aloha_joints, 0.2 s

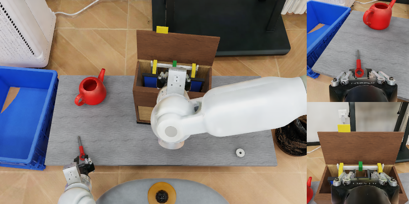R joints 38 67 -83 119 132 22 84, 528 -38 518, 79 -9 -61, -12 -99 0, 30. L joints 99 -67 -22 -119 -42 28 -40, 342 295 211, 65 20 -73, 30 -95 0, 27. Camera 84 27 1233, 43 0 -90, 0 -100 0
[1.733, -1.169, -0.389, -2.081, -0.738, 0.489, -0.697, 0.26, 0.669, 1.171, -1.444, 2.074, 2.309, 0.379, 1.466, 0.30]

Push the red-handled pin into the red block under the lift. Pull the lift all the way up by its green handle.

[1.679, -1.156, -0.384, -2.046, -0.796, 0.504, -0.727, 0.25, 0.708, 1.200, -1.514, 2.036, 2.352, 0.411, 1.396, 0.29]
